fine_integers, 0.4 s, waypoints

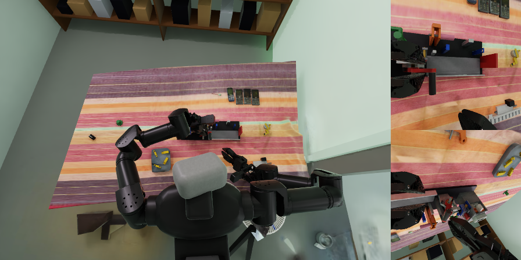R 283 -170 116, 69 57 -44, 63 -17 76, 20. L 411 -72 139, -3 -44 -90, -100 8 -1, 18. Camera 66 0 1286, 30 0 -96, -5 -100 -2
28323,-16974,11563,16767,19063,15564,1961,41065,-7151,13932,18814,-20399,4492,1781

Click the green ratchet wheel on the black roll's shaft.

28316,-16971,11564,16766,19064,15564,2020,41196,-3015,17363,19715,-19604,5033,3930
